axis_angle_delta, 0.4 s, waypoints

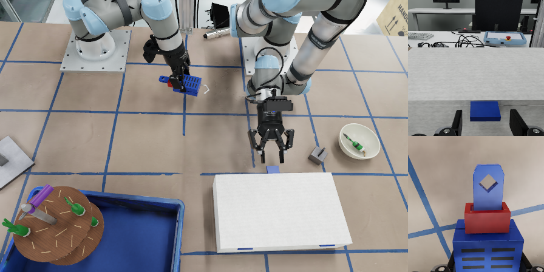R 236 2 77, 7 25 -97, -97 25 0, 63. L 549 267 98, 94 2 -34, 2 -100 0, 55. Camera 878 10 813, -50 6 -86, 2 100 6

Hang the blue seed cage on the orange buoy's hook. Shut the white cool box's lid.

right position: 0.0 0.0 0.0; gripper: 2.3
left position: -1.9 0.0 3.0; gripper: 6.6
